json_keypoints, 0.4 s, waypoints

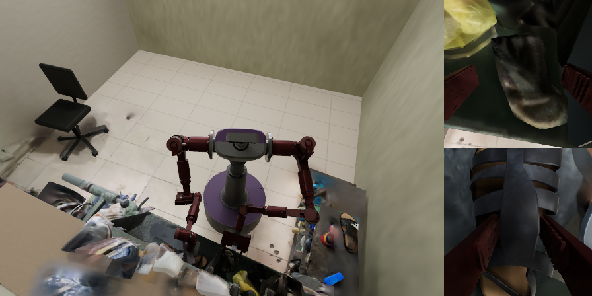R 647 -283 33, 16 -21 -96, -96 -27 -10, 40. L 618 -23 38, 71 -20 -67, -19 -98 9, 86. Base. Camera 963 -54 1516, -62 -4 -79, -6 100 0
{"right": {"points": [628.4, -257.5, 148.5, 676.3, -274.7, 35.7, 618.4, -291.3, 29.9]}, "left": {"points": [531.9, 1.6, 118.7, 607.5, -74.7, 43.4, 627.8, 28.9, 33.4]}, "base": [0.0, 0.0, 0.000]}

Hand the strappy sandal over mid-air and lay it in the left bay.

{"right": {"points": [628.2, -257.9, 148.3, 676.0, -275.1, 35.5, 618.3, -291.6, 29.7]}, "left": {"points": [544.8, -2.6, 106.3, 620.6, -79.1, 31.2, 640.6, 24.8, 20.8]}}
